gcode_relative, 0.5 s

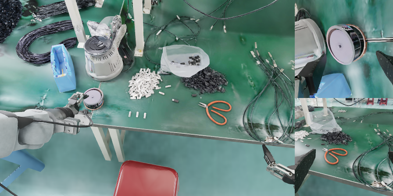R 422 -323 192, 94 27 -21, 28 -96 0, 100. L 552 312 62, 71 -10 -70, -69 10 -72, 70. Camera 109 21 835, 54 7 -84, 12 -99 0

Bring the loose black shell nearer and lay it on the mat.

T2 G91 G1 X-0.6 Y0.2 Z2.3 A0.0 B-0.2 C0.0 S70.6
